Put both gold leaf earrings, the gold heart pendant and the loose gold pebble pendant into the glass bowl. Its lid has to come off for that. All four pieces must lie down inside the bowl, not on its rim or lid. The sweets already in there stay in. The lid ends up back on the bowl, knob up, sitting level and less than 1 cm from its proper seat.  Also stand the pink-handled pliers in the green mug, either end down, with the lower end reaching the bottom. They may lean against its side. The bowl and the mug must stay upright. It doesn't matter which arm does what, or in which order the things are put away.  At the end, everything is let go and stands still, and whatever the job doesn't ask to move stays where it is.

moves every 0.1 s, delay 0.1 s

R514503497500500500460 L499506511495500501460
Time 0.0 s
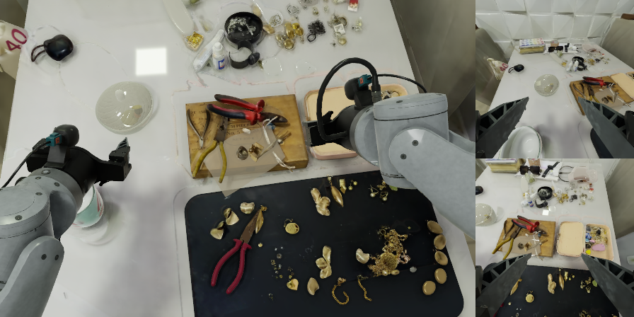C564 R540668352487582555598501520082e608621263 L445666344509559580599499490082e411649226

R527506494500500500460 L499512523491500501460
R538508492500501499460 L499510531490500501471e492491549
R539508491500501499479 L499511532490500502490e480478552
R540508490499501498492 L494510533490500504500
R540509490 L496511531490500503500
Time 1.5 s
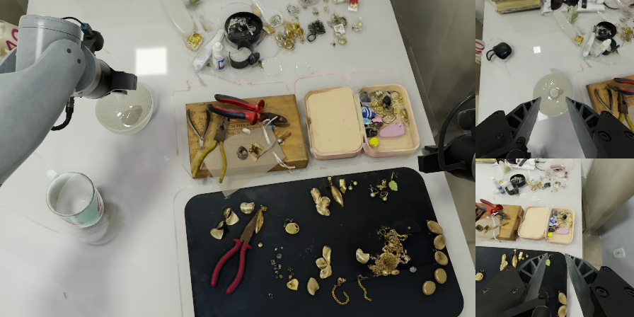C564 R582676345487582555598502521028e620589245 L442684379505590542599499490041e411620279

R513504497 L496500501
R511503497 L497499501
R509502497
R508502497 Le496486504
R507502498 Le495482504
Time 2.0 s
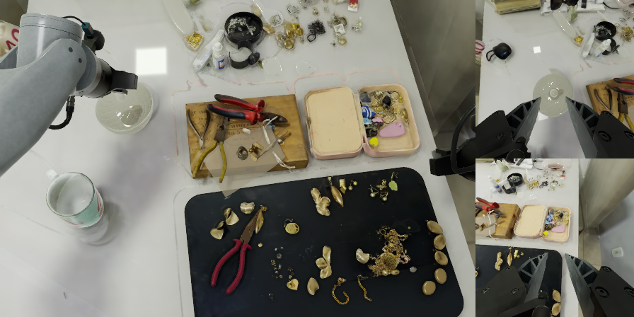C564 R587677344487582555598502520028e620587244 L442684379505591542599499490041e410616280

R507502498 L495499501
R506502498
R505502498
R503501498 Le498487503
R502501499 Le498488503
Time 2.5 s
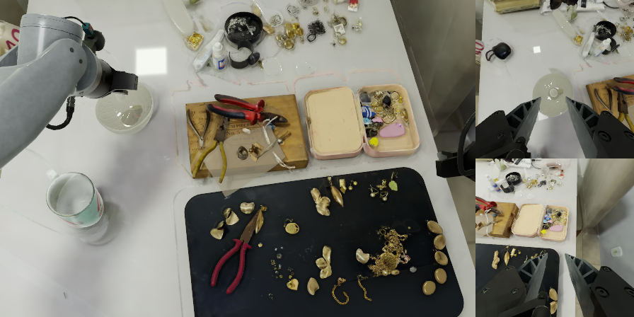C564 R589678344487582555598501520028e620586244 L442684379505591542599499489041e409613281

L497499500
hold
hold
hold
hold
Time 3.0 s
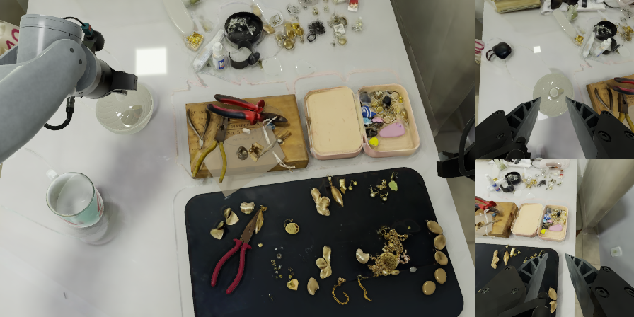C564 R589678343488582555598501520028e620586244 L441684379504591542599501490041e408611281

hold
hold
hold
L501508505
L502514510
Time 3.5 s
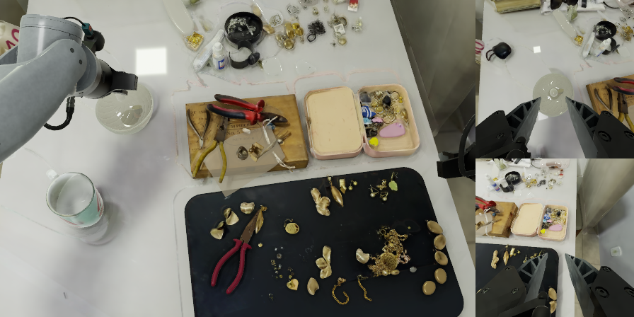C564 R590678343488583555598501520028e620586244 L441684380504590543599500489041e409611282

L502516509
L502513507
L501512504e508495507
L501511502e506493506
L498508502
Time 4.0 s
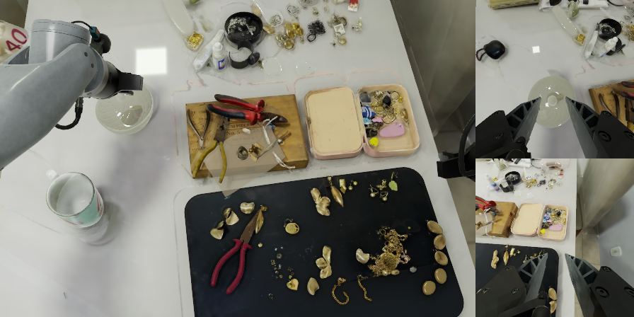C564 R590678343488583555598501520028e620586244 L441691383504590542599500490041e414611285

L500506502
L500507502
L501508501
L500508500
L501505500
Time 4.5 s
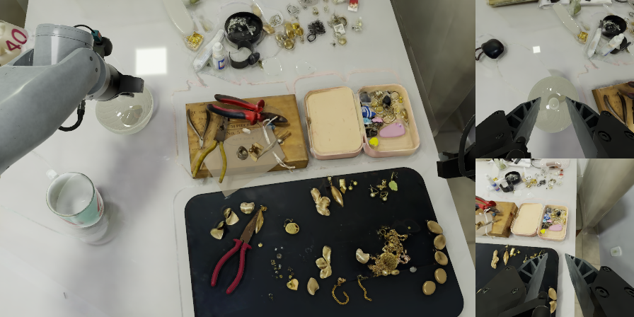C564 R590678343488583555598501520028e620586244 L441693384504590543599500490041e415611286

L500502500e502496503
Le502496502
hold
hold
hold
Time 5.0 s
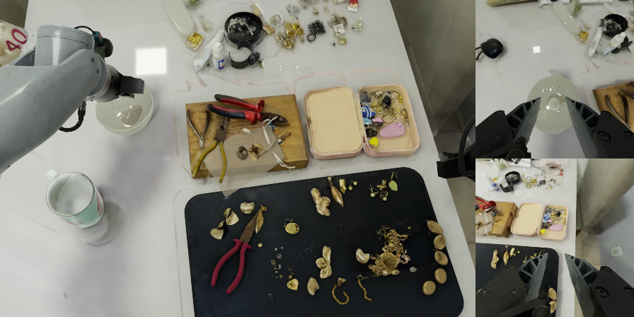C564 R590678343488583555598501520028e620586244 L441694384504590542599500490041e416610287

hold
hold
hold
hold
hold
L500500500500500500460
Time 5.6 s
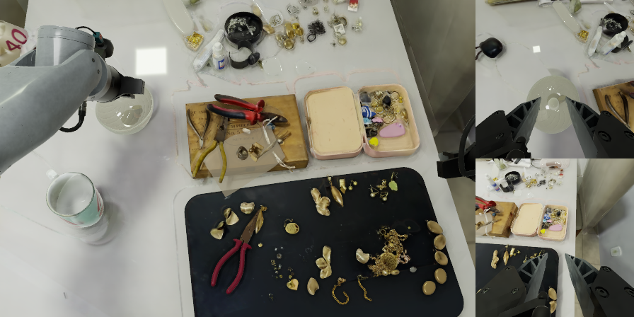C564 R590678343488583555598501520028e620586244 L441694384504591542599500489041e416610287

L500500500500500500460
L500500500500500500474
L500500500500500500483
L500500500500500500483
L500500500500500500483
L500495500
L500490500
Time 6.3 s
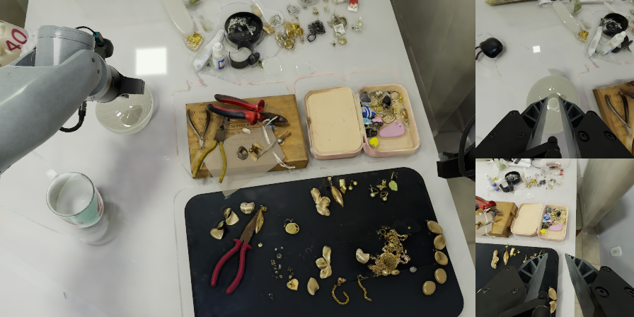C564 R590678343488583555598501520028e620586244 L441694384504591542599501490017e415609286

L495477499
L489466498
L477475496
L469490493
L464502489e480490488
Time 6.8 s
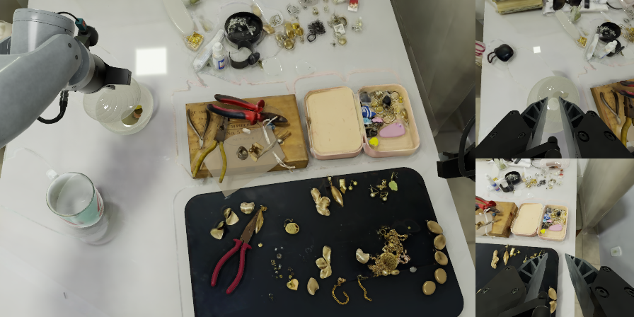C564 R590678343488583555598501520028e620586244 L434685381504591542599500489018e408605283

L464504489e482490488
L464504489
L464504490
L466508490
L466510490
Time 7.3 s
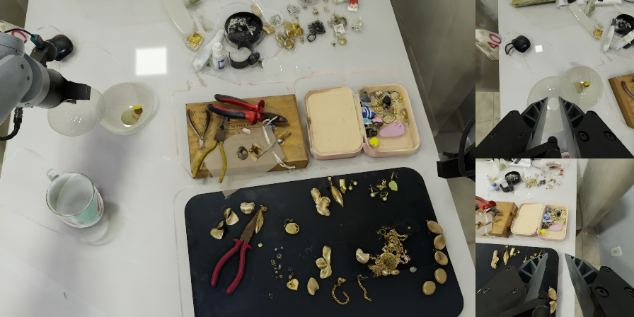C564 R590678343488583555598501520028e620586244 L418687375505590542599500489018e401603277

L472518491
L477524492
L489517494
L494517497
L498518500
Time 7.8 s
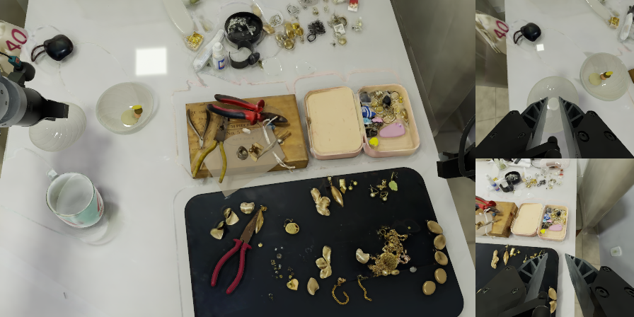C564 R590678343488583555598501520028e620586244 L409695373504590543599500490018e399605274

L498521498
L500512499
L500509499
L500510500
L500511499
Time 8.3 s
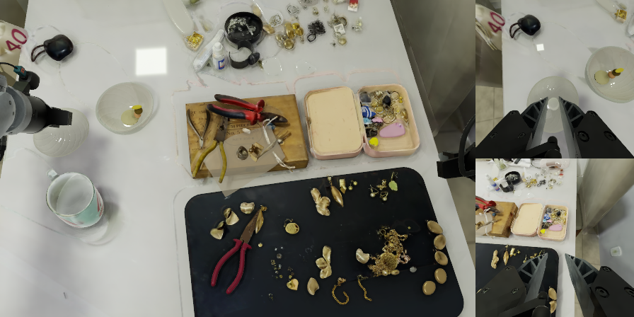C564 R590678343488583555598501520028e620586244 L408702372504590542599500490018e401608276

L500509499
L500507499
L500508499
L501508499
L501507499
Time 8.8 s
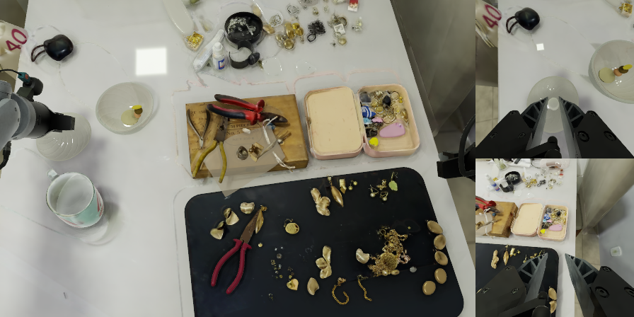C564 R590678343488583555598501520028e620586244 L408706372504591542599500490018e403610277

L500504500500500500523
L500501500500500500523
L500501499499500500518
hold
hold
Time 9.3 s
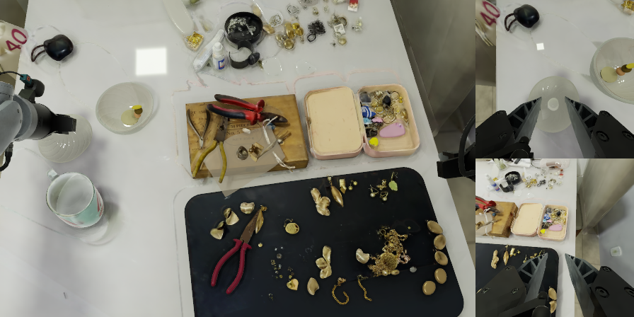C564 R590678343488583555598501520028e620586244 L408707372504591542599500490039e403609276

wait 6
L502481499
L503462498500501500500
L512462495501504500500
L521476488501506501500
L529490482499510501500
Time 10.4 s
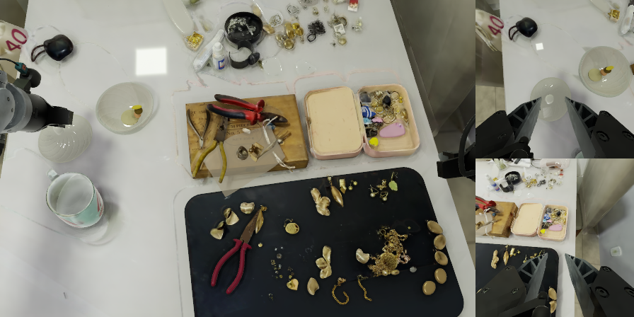C564 R590678343488583555598501520028e620586244 L413696368504591541599502485039e398605273

L530494481498513502500
L529497480498512503500
L529498479498511503500
L529499479498511503500
L529499480498511502500
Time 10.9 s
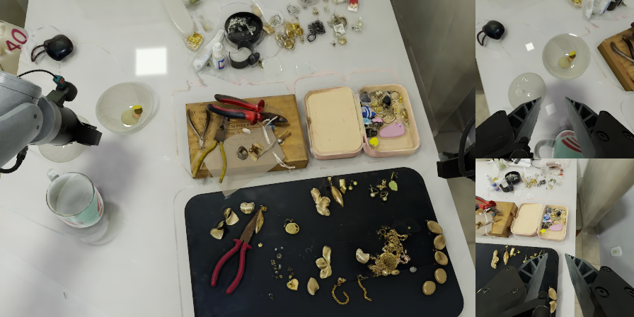C564 R590678343488583555598501520028e620586244 L429695359508593536593505464039e396602271

L529499480498511502500
L528499479498510503500
L529500479498510503500
L532500480498511502500e505491507
L531499480499511502500e506489509
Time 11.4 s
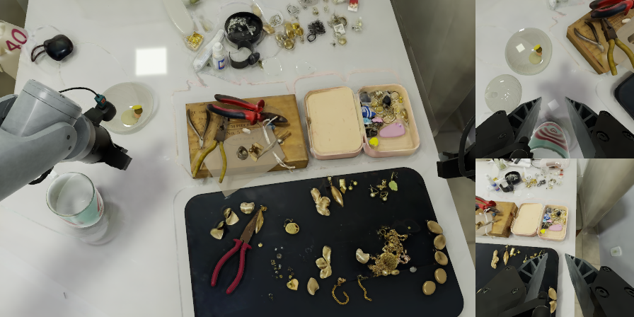C564 R590678343488583555598501520028e620586244 L444695349511595530585507447039e397601272

L530498480499511503500
L530499480498511503500
L531499479498511502500
L530499480498511502500
L530500479498511503500e514489514
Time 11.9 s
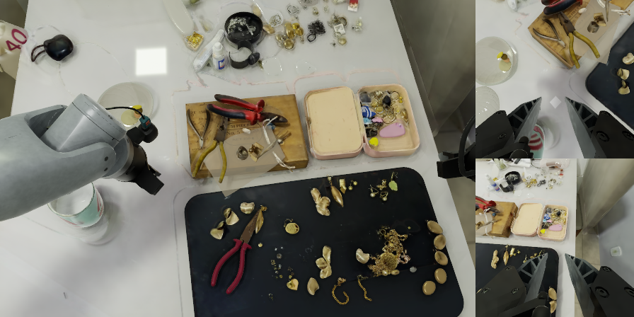C564 R590678343488583555598501520028e620586244 L460695339512596524573508432039e401598277

L531499480499511503500e517486517
L530498480499511503500
L530499480498511502500
L530500479498511502500
L530500479498511503500e524486517
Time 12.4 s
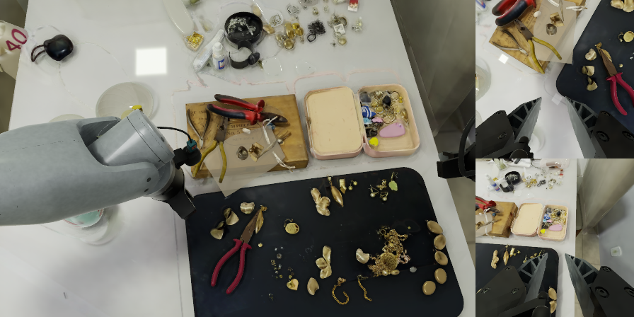C564 R590678343488583555598501520028e620586244 L475695330511598519558509419039e409595285

L531500478498511503500e528483518
L529498481499512503500
L529499480498511503500
L529500479498511503500
L532499480498511502500e534486514
